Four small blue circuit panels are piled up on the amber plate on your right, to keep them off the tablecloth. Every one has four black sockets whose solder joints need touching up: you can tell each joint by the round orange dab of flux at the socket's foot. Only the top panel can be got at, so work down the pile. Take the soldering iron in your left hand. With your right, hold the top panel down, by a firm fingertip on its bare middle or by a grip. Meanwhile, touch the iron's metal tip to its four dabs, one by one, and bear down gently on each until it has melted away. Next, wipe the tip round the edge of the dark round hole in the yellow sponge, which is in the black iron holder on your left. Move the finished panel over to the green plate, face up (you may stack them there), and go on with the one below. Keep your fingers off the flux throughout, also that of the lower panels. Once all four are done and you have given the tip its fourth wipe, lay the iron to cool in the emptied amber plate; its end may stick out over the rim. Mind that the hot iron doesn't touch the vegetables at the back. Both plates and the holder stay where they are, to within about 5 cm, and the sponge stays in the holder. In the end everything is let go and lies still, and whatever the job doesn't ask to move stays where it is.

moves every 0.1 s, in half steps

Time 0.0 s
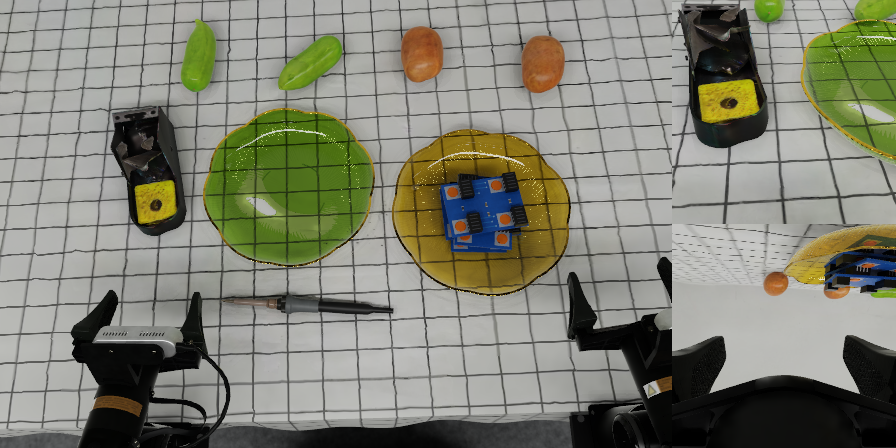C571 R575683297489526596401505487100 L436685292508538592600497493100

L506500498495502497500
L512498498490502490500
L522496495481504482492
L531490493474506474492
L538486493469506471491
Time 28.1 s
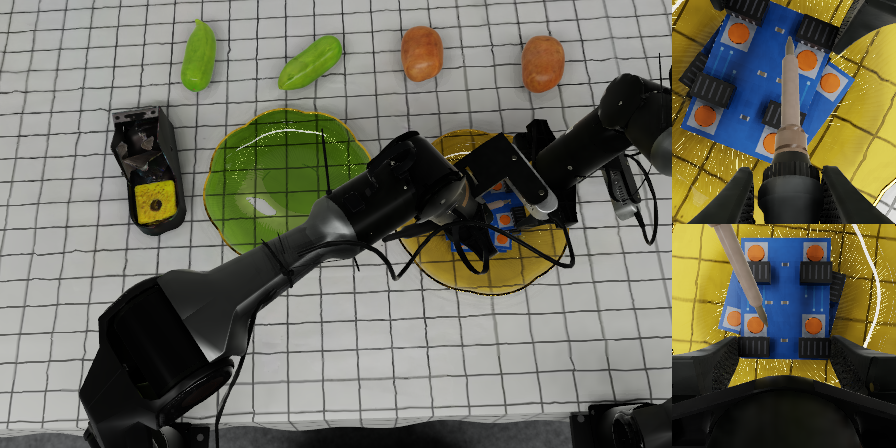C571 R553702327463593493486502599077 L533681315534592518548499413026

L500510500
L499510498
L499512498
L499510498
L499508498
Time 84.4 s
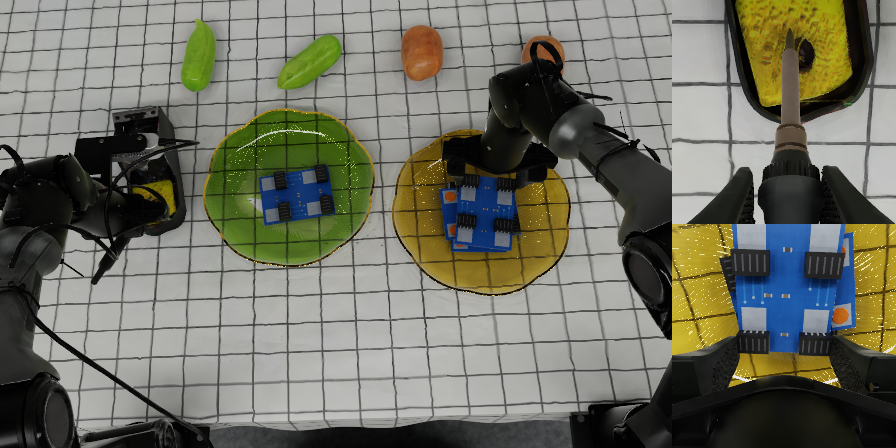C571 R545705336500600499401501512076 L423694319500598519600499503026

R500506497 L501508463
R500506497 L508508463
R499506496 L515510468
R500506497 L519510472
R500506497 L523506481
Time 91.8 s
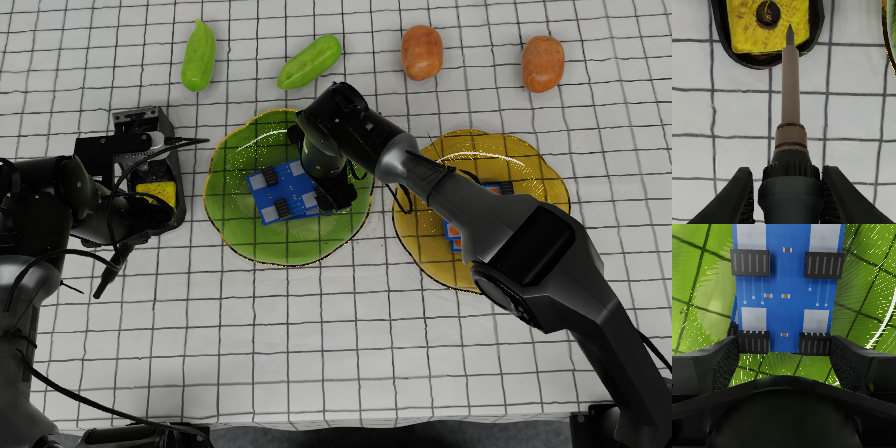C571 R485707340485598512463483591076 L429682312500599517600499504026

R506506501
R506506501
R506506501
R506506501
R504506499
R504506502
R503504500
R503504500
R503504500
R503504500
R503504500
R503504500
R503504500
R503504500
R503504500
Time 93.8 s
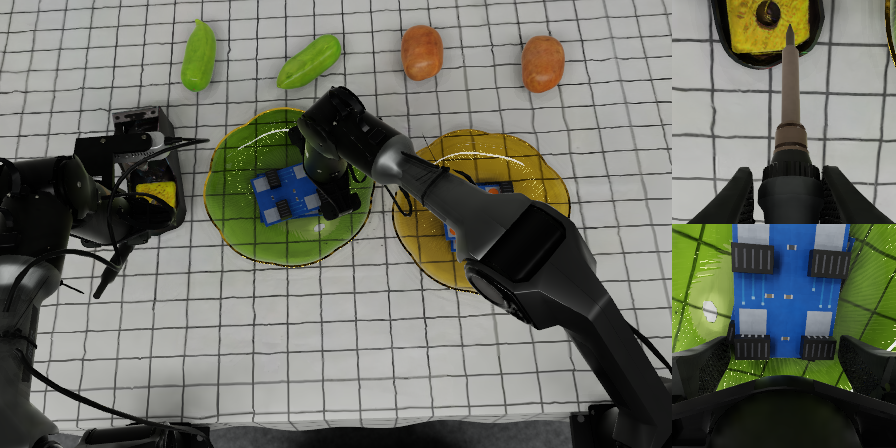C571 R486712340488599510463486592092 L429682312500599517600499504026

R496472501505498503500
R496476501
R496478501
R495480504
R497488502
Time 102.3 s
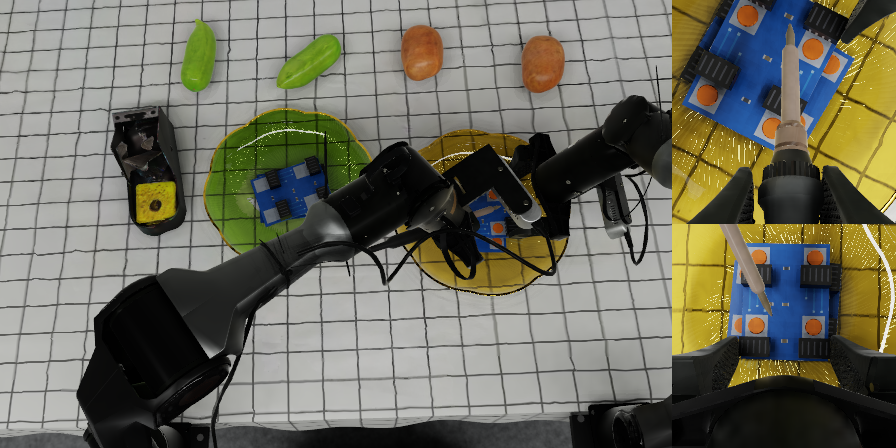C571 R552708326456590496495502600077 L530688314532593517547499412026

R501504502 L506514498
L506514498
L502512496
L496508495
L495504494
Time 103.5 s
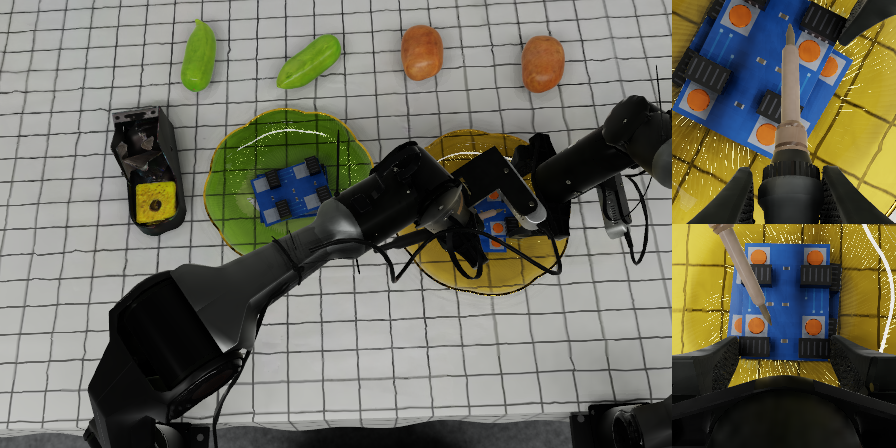C571 R552708326456590496495502600077 L531690314531594515547499412026

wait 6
L499508496
L500516490
L499520486
L500520484
L501518489
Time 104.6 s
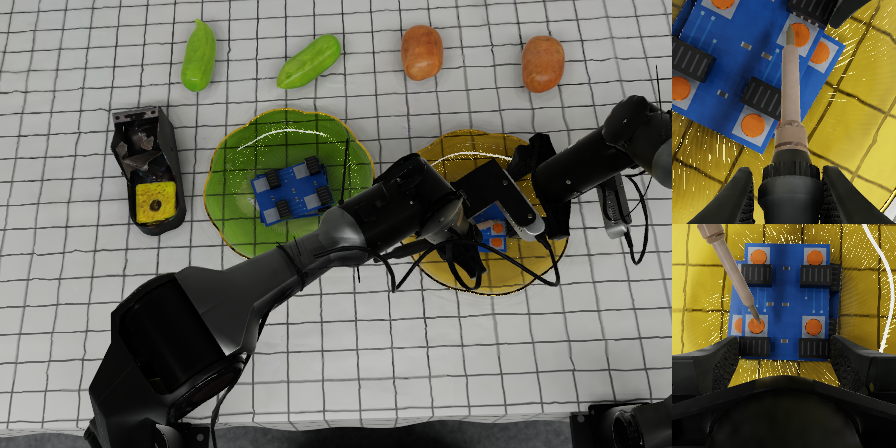C571 R552708326456590496495502600077 L531694312529595514547499412026

L505514493
L503510498
L503510500
L501510502
L500510500
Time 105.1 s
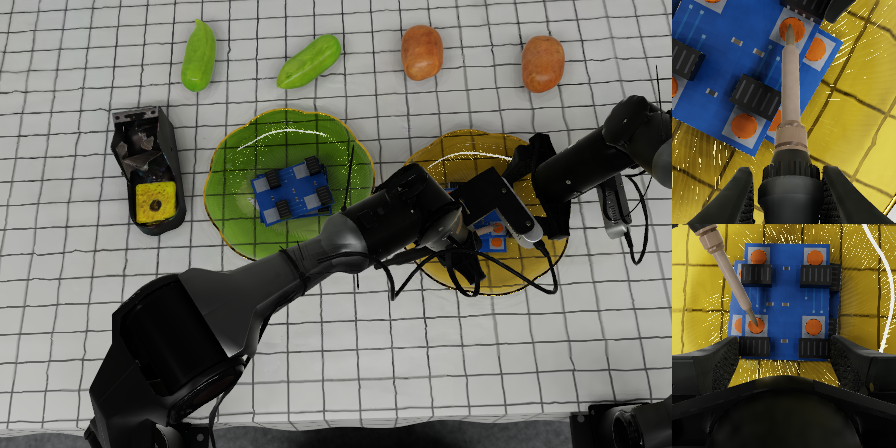C571 R552708326456590496495502600077 L531696311530594515547499412026

L500508500
L500510500
L500508500
L500508500
L500508500
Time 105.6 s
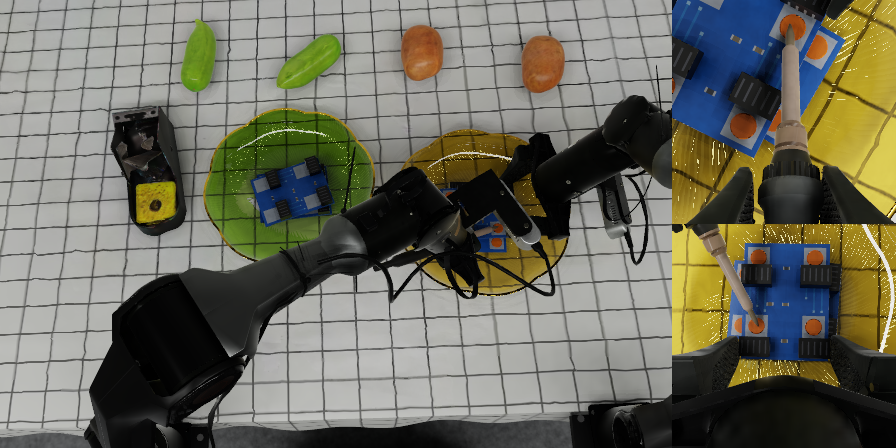C571 R552708326456590496495502600077 L531697311530594515547499412026

L500506500
L498504501
hold
hold
hold
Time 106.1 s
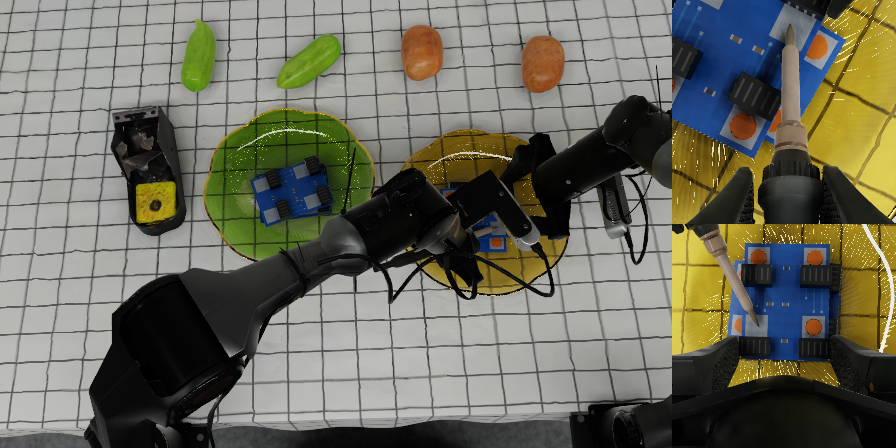C571 R552708326456590496495502600077 L531697311530594515547499412026

hold
hold
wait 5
L500486503
L500472503
L500466528
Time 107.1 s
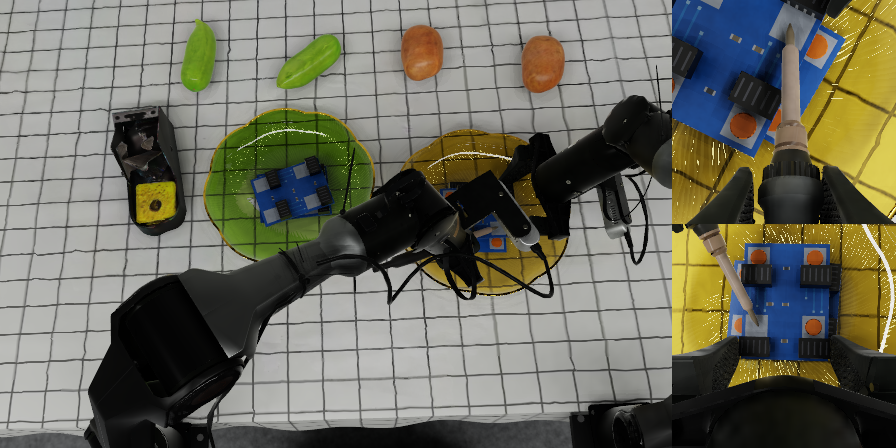C571 R552708326456590496495502600077 L531697311530594515547499412026

L500462548
L499470547
L498484545
L500494538
L504494537
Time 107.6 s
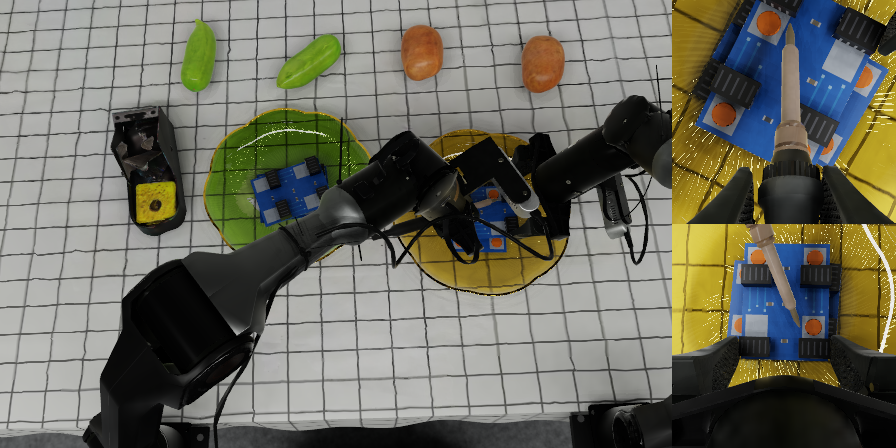C571 R552708326456590496495502600077 L531694320530594516547500412026

L503494526
L503498516
L502502509
L504506505
L504508505
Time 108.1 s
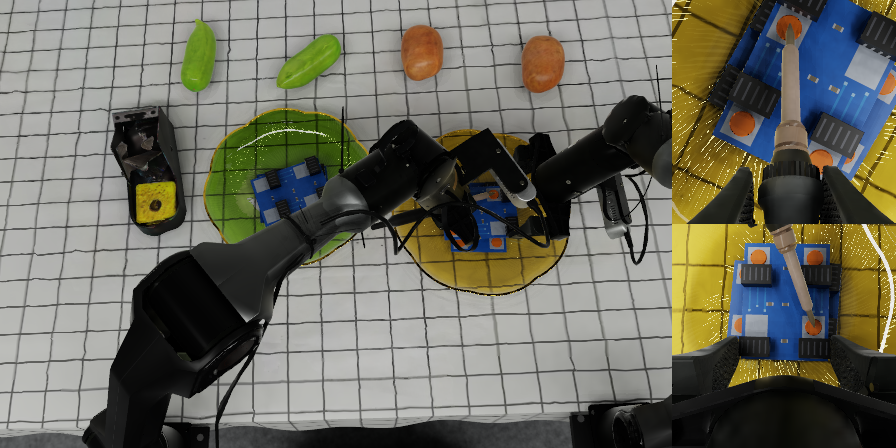C571 R552708326456590496495502600077 L531696323529594515546500411026

L505502503
L504502502
L501504502
L500506500
L500506500
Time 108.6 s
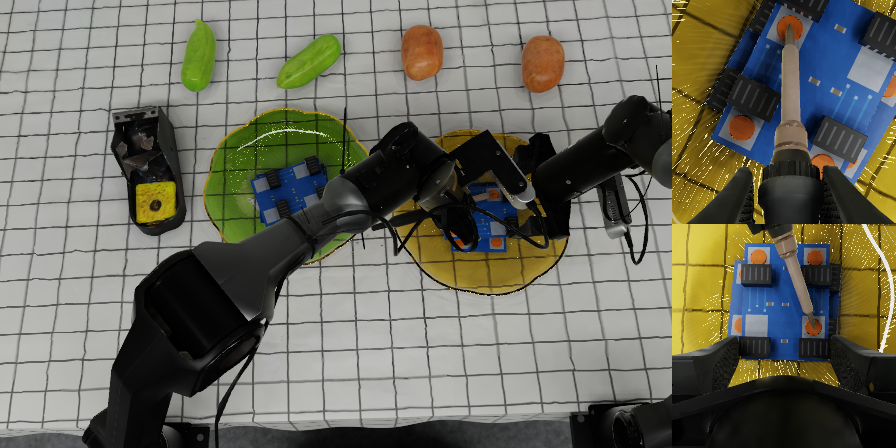C571 R552708326456590496495502600077 L531697323530594515546500411026

L500506500
L500506500
hold
hold
hold
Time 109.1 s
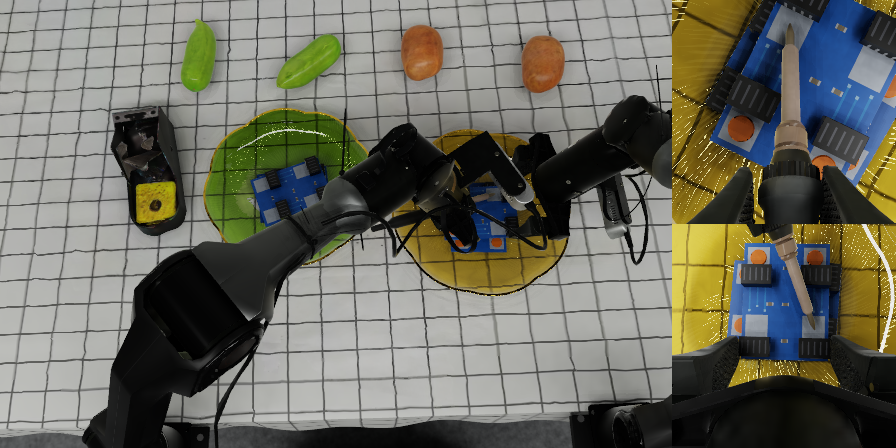C571 R552708326456590496495502600077 L531697323530594515546500411026

hold
hold
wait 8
L499486498
L497472500
L479462499
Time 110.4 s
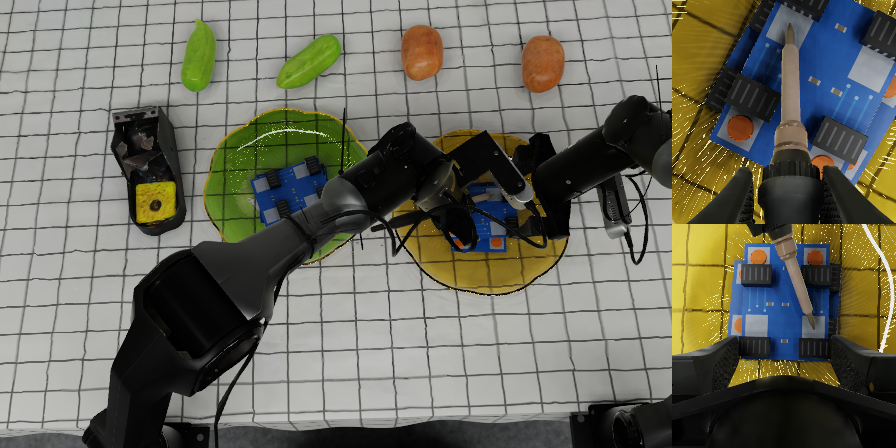C571 R552708326456590496495502600077 L530697323530594515547499412026

L463450499
L443454499
L435464498
L451476496
L462484500
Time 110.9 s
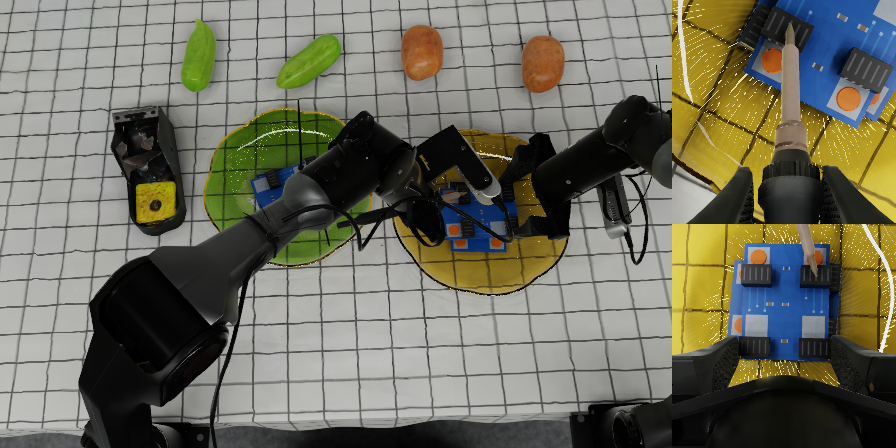C571 R552708326456590496495502600077 L520694323529595513547498412026

L468484502
L478482502503502495490
L487490503503500495490
L495496504505500496490
L500498503
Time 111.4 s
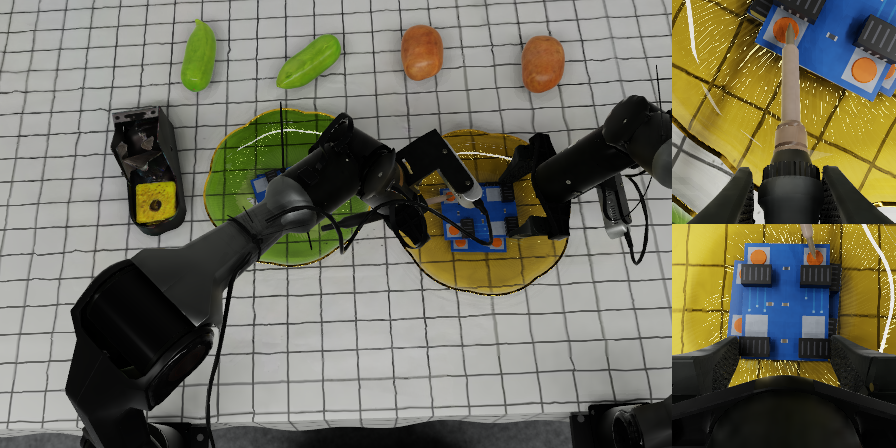C571 R552708326456590496495502600077 L516696323529595513547498412026

L500498503
L502498503
L502496503
L502494503
L501496502
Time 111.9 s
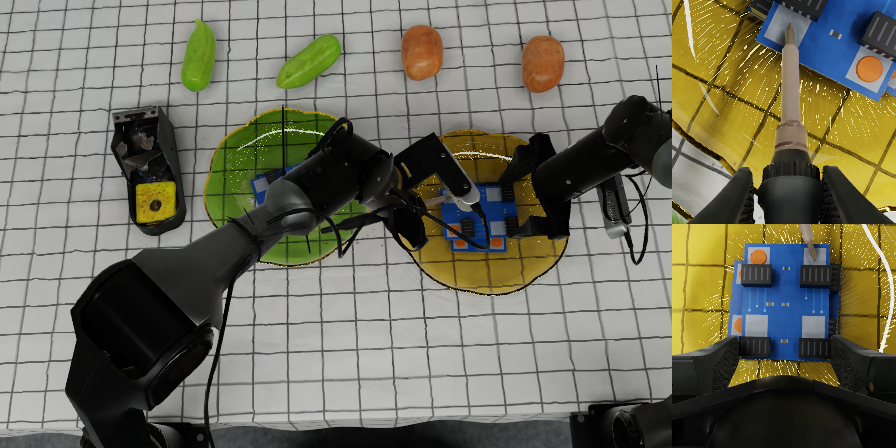C571 R552708326456590496495502600077 L516697323530594514547499412026

L501498502
L500500500
L498502501
L498502501
hold
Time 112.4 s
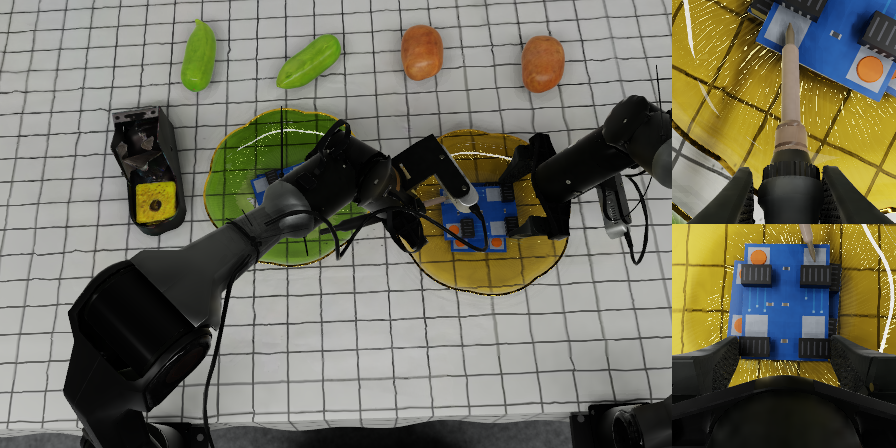C571 R552708326456590496495502600077 L515697323531594515546499411026

hold
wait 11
L500490497
L501478494
L502470470
L501466450
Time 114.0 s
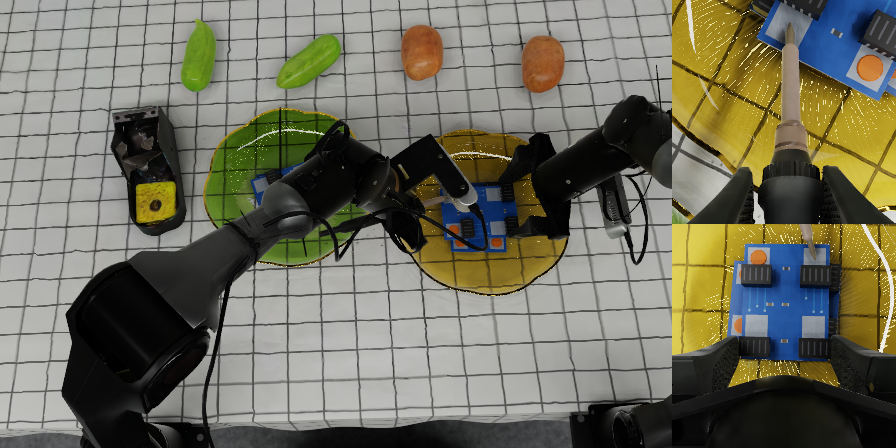C571 R552708326456590496495502600077 L515697322531594515548499412026

L500468452
L504474448
L505482452
L505484455
L506484469
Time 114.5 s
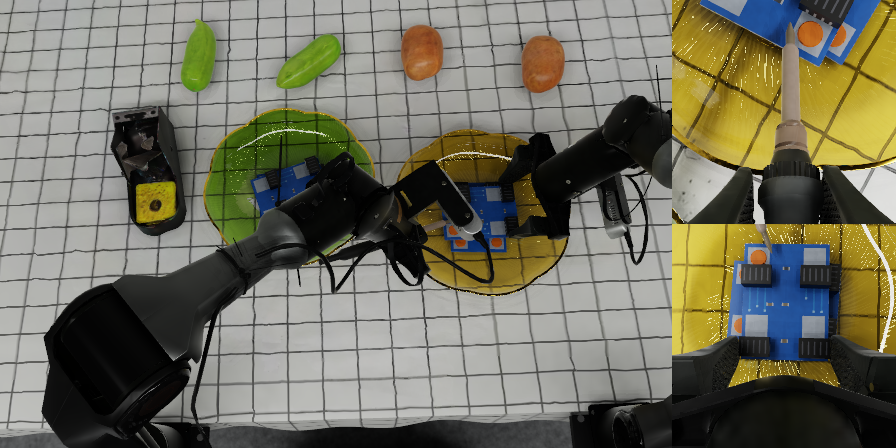C571 R552708326456590496495502600077 L515696312529595514548498412026

L506486482
L507492489505504496490
L507496492505504496490
L506498495503504498490
L507492497
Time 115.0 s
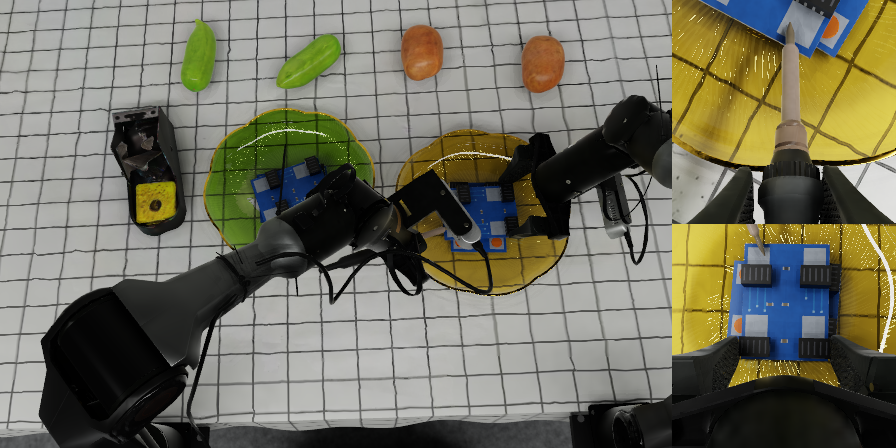C571 R552708326456590496495502600077 L515697311530594515548498413026

L507492497
L506496495
L505498493
L505498493
L505500493
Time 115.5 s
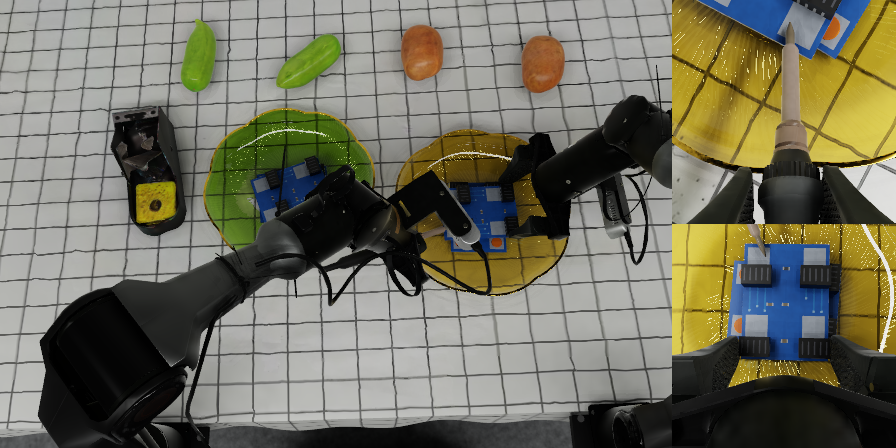C571 R552708326456590496495502600077 L515698311530594515548499412026

L505502493
L505500493
L505500493
L505500493
L505500493
L505500493
L505500493
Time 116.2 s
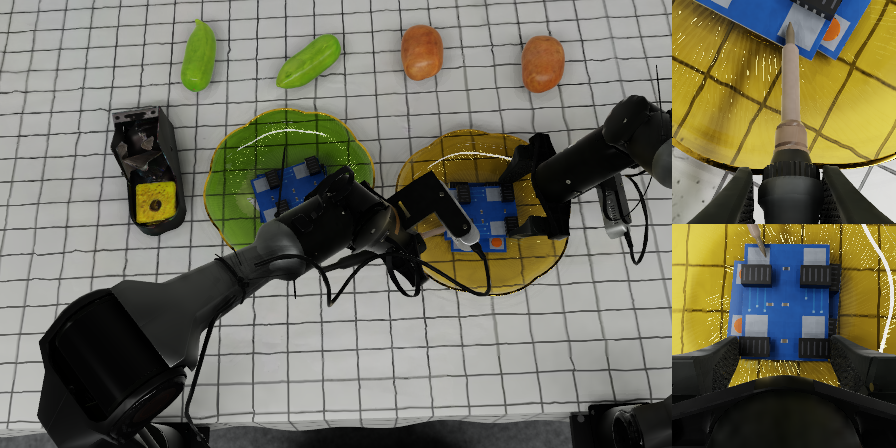C571 R552708326456590496495502600077 L515698311531594516548499412026

L503500495
L502500493
L501500494
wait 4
L495478497
L491456495
L474424493500496500490
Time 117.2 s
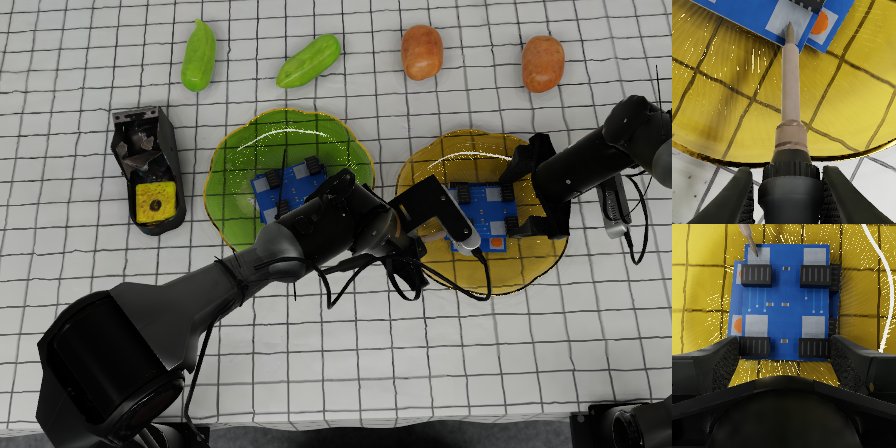C571 R552708326456590496495502600077 L514696309530595513546498411026

L465392498503492498490
L446400510505482496490
L427422518506472498490
L421450523504468499490
L411470523503466500490
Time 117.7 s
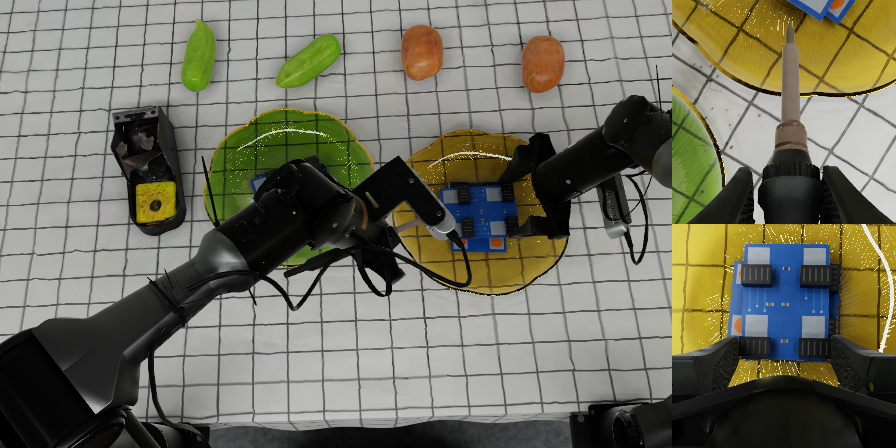C571 R552708326456590496495502600077 L504682308529594517556498417026

L407482521503464500490
L412486522503464500490
L412488522503464500490
L408486523503462500490
L412486522503464500490
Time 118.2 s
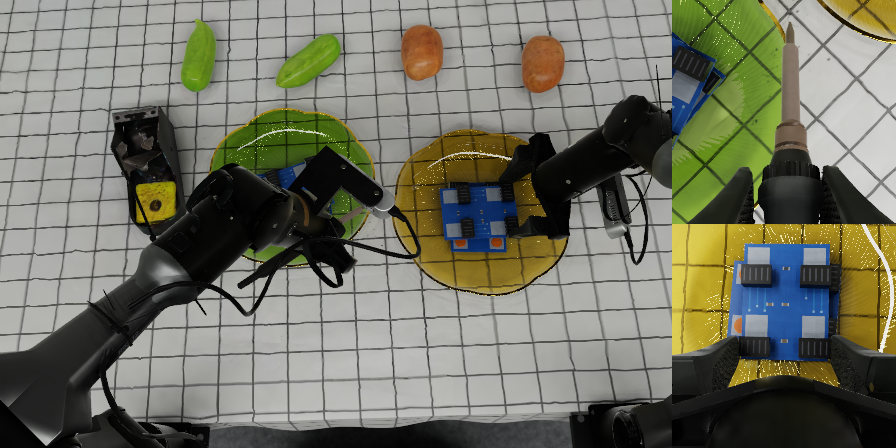C571 R552708326456590496495502600077 L487681310524595522573497432026

L411486520504464502490
L408488520504464502490
L411488517504466502490
L410488518503464500490
L407488518503462500490
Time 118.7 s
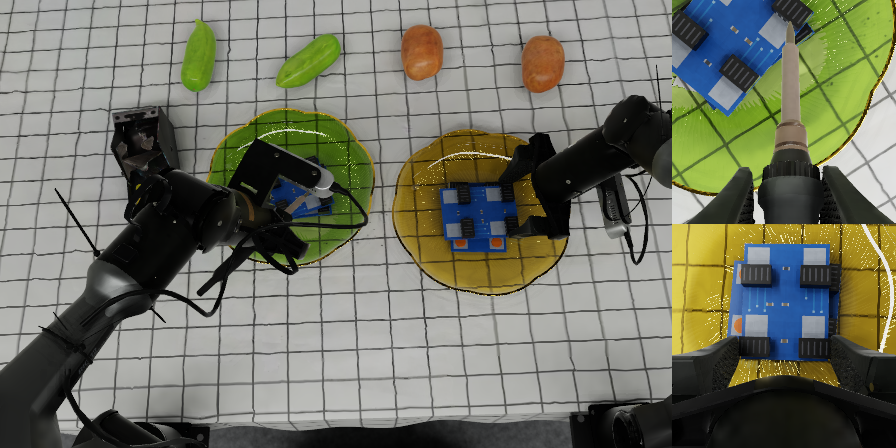C571 R552708326456590496495502600077 L471681313517595526587498450026

L411488517503464500490
L407490515504464502490
L404490515504464502490
L410490513502466503490
L416488513502468503490
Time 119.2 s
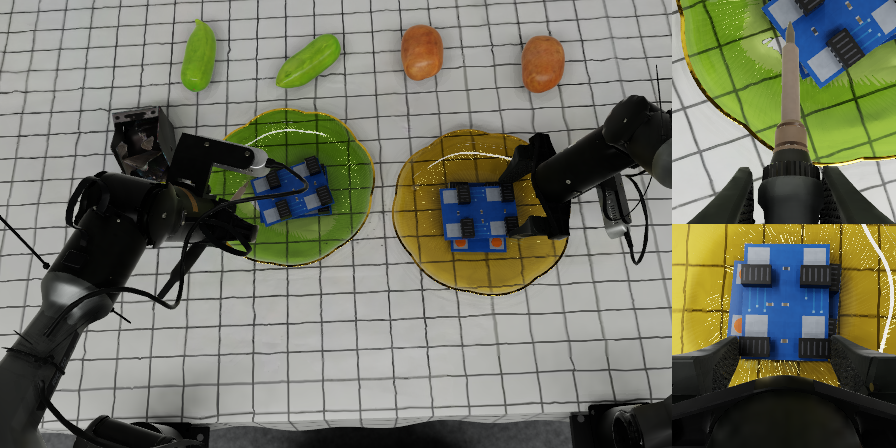C571 R552708326456590496495502600077 L454681315511595529596498471026

L425488512502472503490
L432490511502474503490
L442490508502478503490
L451490506504482502490
L458490505504484502490
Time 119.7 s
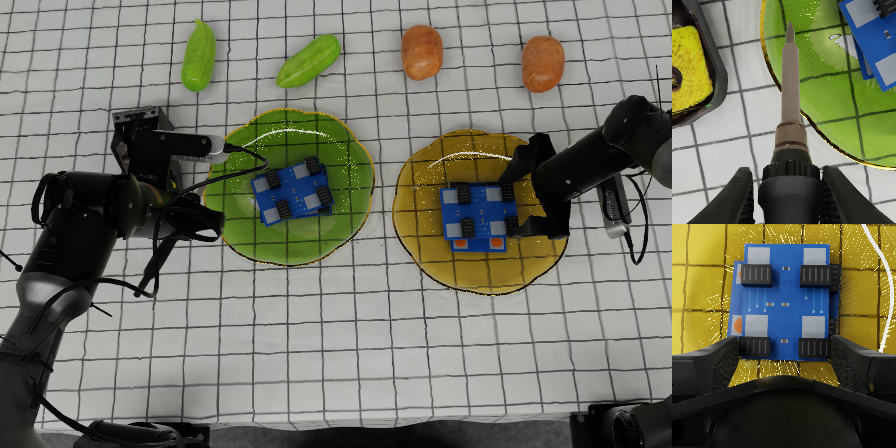C571 R552708326456590496495502600077 L444680316506595530599498485026

L463490504504488502490
L467490506502490503490
L468490505502490503490
L471490505502490503490
L471490505504490502490
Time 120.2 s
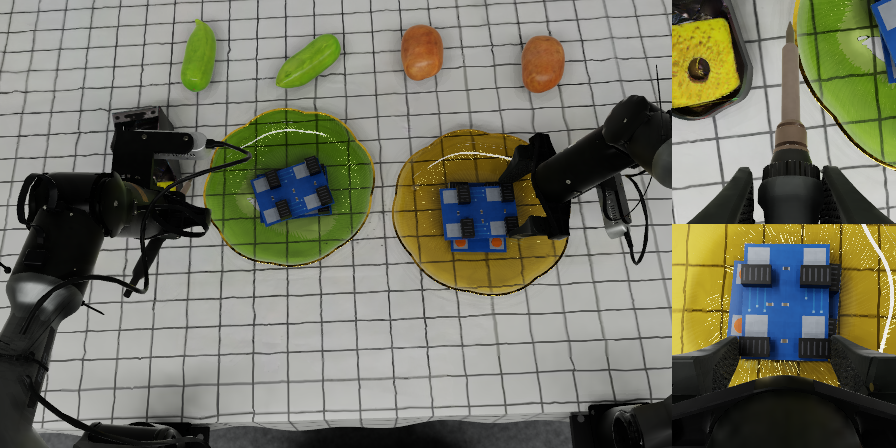C571 R552708326456590496495502600077 L440680317504595530600499490026

L474490506504492502490
L479490506504494502490
L485490504
L488490504
L488490504
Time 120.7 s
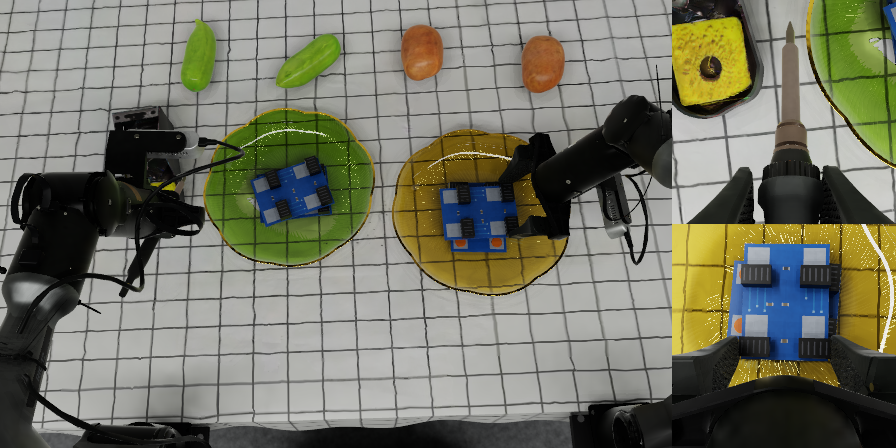C571 R552708326456590496495502600077 L438680317503595530600499492026

L488490504
L493490503
L495492504
L497494502
L498494504
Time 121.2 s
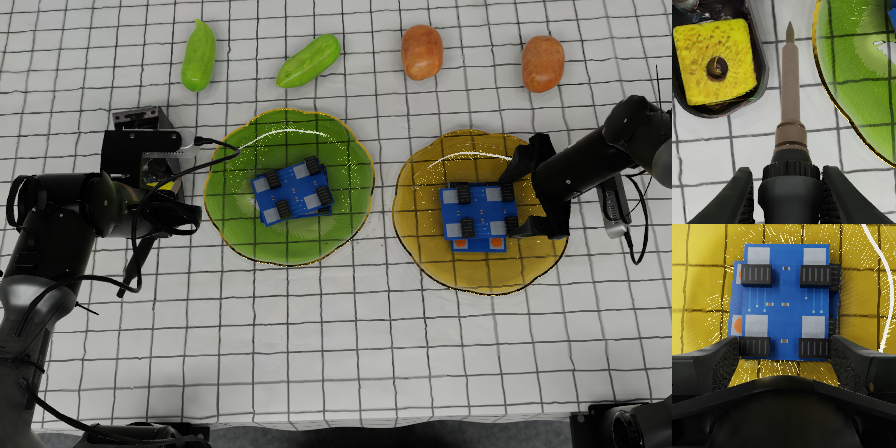C571 R552708326456590496495502600077 L437680317503595531600499493026

L498496504
L500496503
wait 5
L491506502494496499490
L484512503489494499490
L470524504480490501490
L461538503472488500490
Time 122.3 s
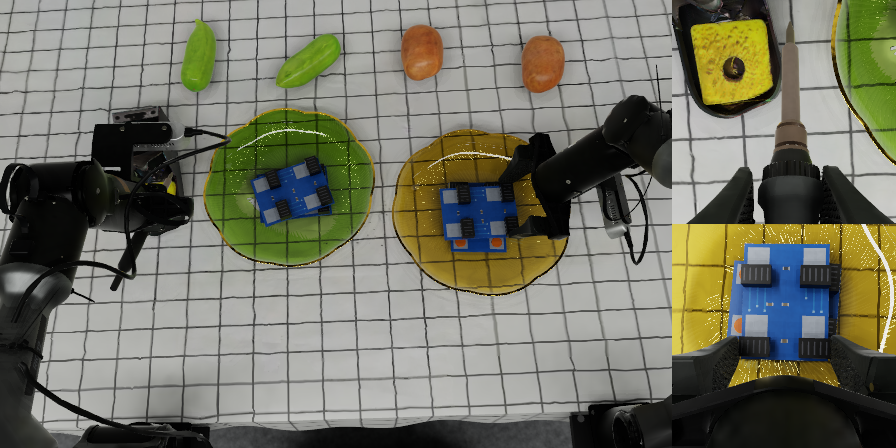C571 R552708326456590496495502600076 L434680318501596527600499498026

L457548504469488499490
L457552504469488499490
L468554502477492500490
L478554502484496500490
L486546501492500499490
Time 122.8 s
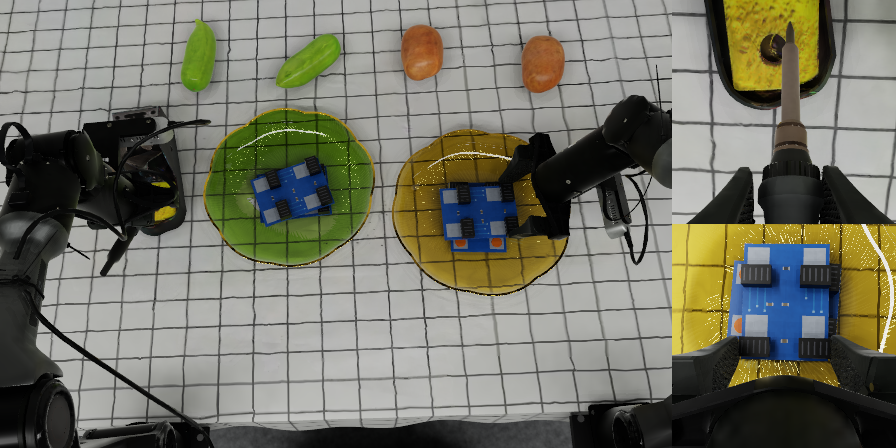C571 R552708326456590496495502600076 L427688320500599513600499506026

L488542502
L487538500
L486534498
L484528493
L483524488
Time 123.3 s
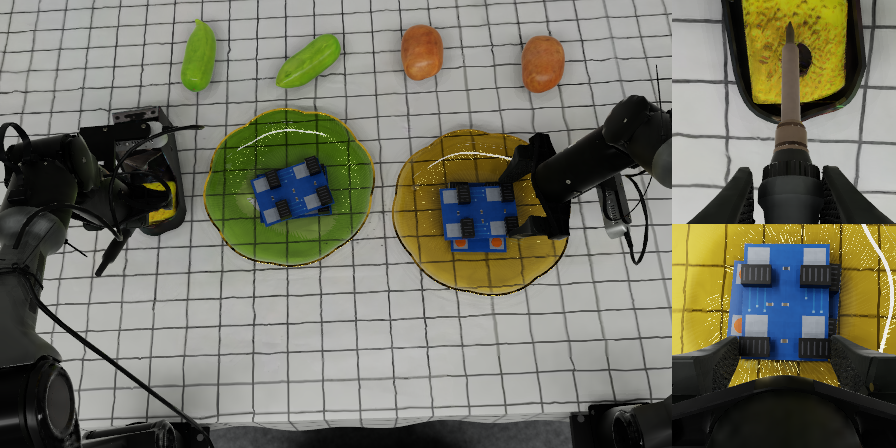C571 R552708326456590496495502600076 L424692320499599513600500505026

L485520481
L487518477
L494514474
L500510472
L509510470
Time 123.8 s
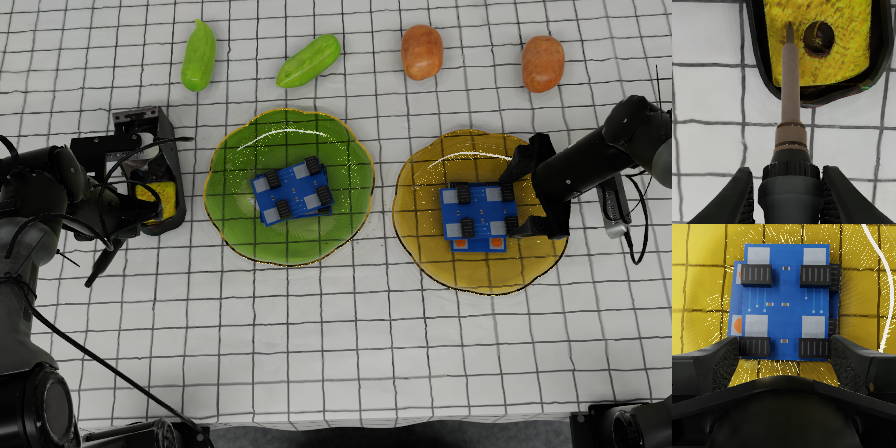C571 R552708326456590496495502600076 L421693317499599512600500505026

L515510470
L521510475
L527510479
L530510486
L532512492
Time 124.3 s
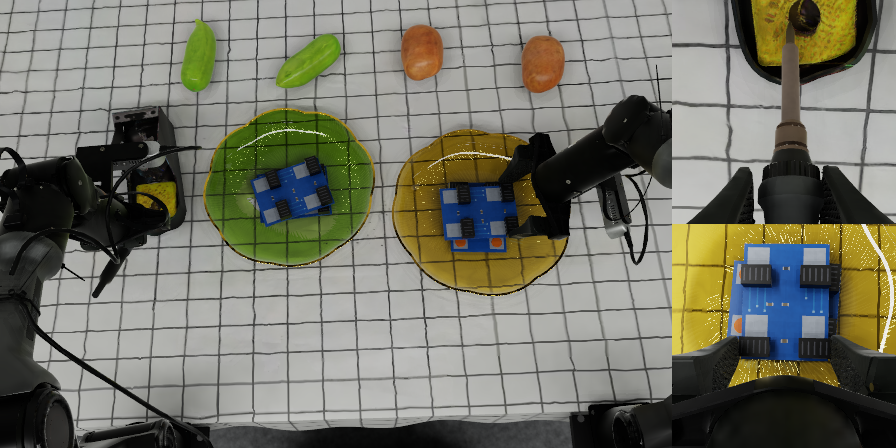C571 R552708326456590496495502600076 L424693314500599513600500505026

L528512500
L523510507
L516510513
L508510519
L501510520
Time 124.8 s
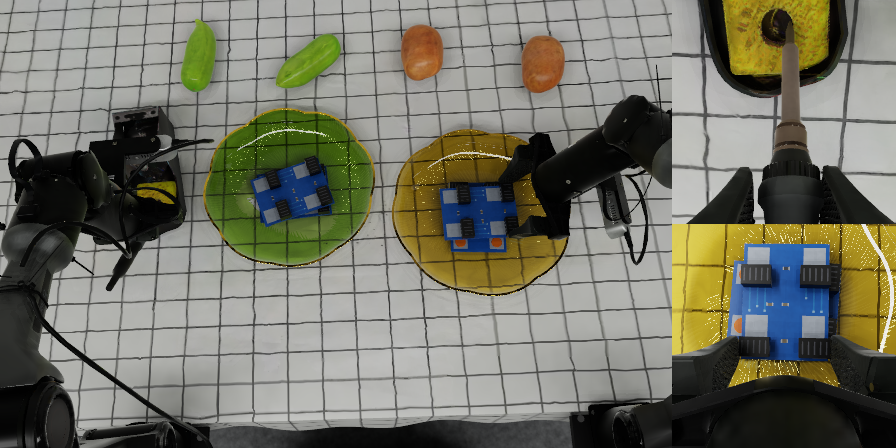C571 R552708326456590496495502600076 L427693317500599512600499506026

L495510519
L490510516
L483508514
L478508505
L476508499
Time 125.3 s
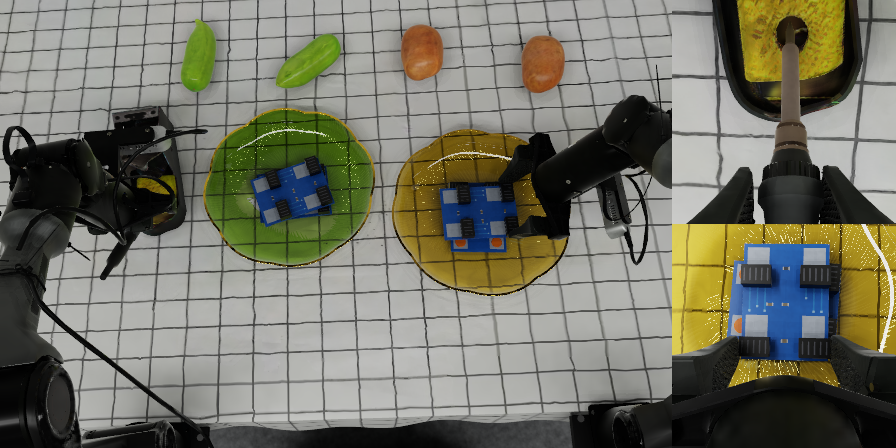C571 R552708326456590496495502600076 L424694320500599512600499505026

L480508491
L483508485
L491508479
L496508473
L501510469
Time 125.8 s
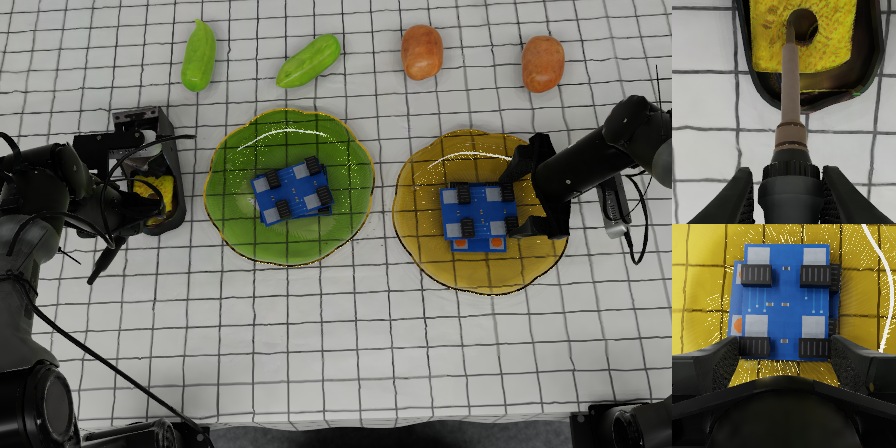C571 R552708326456590496495502600076 L422693318500599513600500504026

L505510465
L512512467
L519512472
L522508480
L523502484
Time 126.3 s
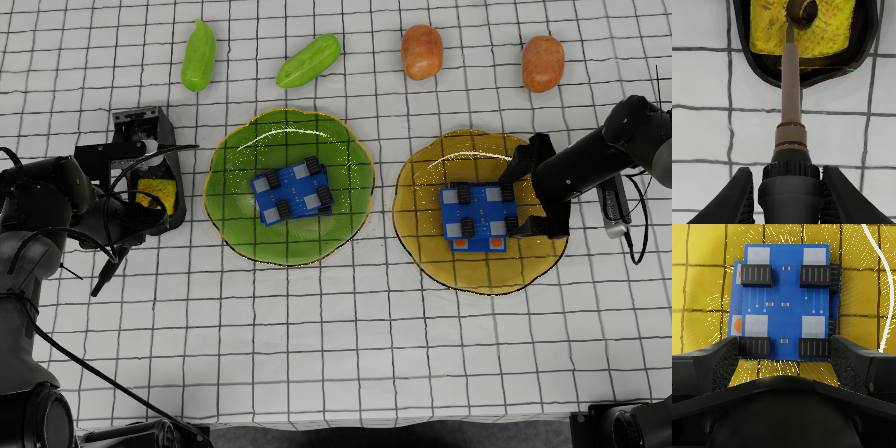C571 R552708326456590496495502600076 L424693315500599513600499505026

L522486490
L522470492
L523446487
L523426481498500501490
L516446482
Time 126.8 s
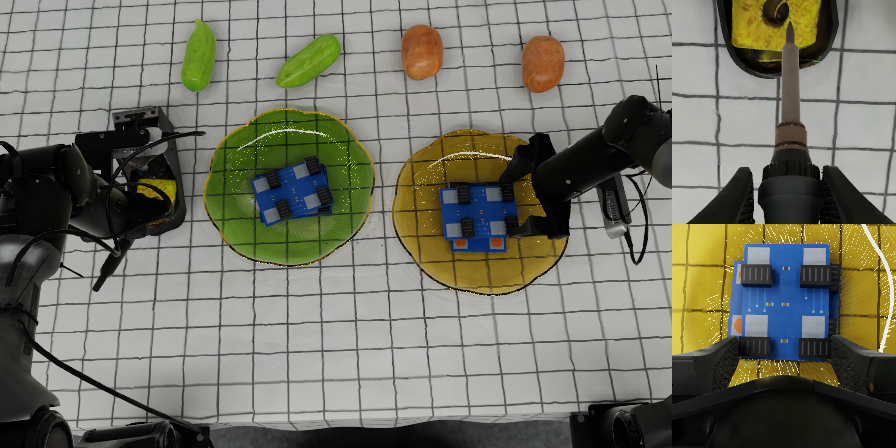C571 R552708326456590496495502600076 L427683314500599513600499506026

L509474485
L505498491
L503504495
L503504495
L503504495
L503502495
